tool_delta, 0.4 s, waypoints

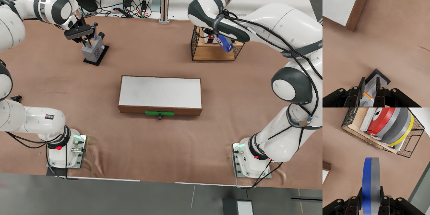R 298 723 726, 51 86 5, 76 -47 44, 33. L -394 819 736, 0 100 -1, -92 0 -39, 26. Camera 1116, 1 92 40, 100 -1 0

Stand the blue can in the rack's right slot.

R449602537544506538467 L500500500500500500499
